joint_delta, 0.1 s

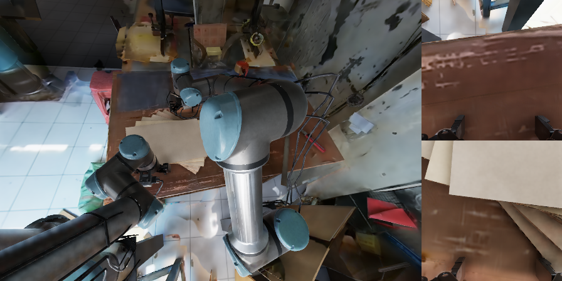R joints 101 -52 88 -126 -90 3, 640 -48 4, -1 0 -100, -13 99 0, 87. L joints 40 -88 145 -148 -90 -42, 319 130 3, 2 0 -100, 15 99 0, 88. Camera 81 -1 757, 43 -19 -89, -21 -97 10

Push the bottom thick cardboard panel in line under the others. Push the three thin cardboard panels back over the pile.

R520501497506502480501 L516520477502500507500
